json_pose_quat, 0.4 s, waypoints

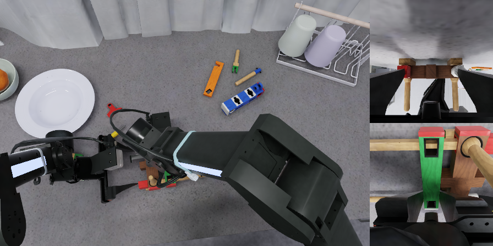R 373 -13 39, 33 -5 -94, 14 99 -1, 26. L 360 87 30, -10 -85 -51, 99 -12 1, 88. Camera 157 6 756, 36 -11 -92, -29 -96 1
{"right": {"position": [0.373, -0.013, 0.039], "rotation": [0.169, 0.067, 0.983, -0.015], "gripper": 0.026}, "left": {"position": [0.360, 0.087, 0.030], "rotation": [0.330, 0.652, 0.574, -0.369], "gripper": 0.088}}

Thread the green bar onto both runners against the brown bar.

{"right": {"position": [0.374, -0.010, 0.039], "rotation": [0.170, 0.065, 0.983, -0.011], "gripper": 0.041}, "left": {"position": [0.360, 0.088, 0.030], "rotation": [0.330, 0.652, 0.575, -0.369], "gripper": 0.090}}
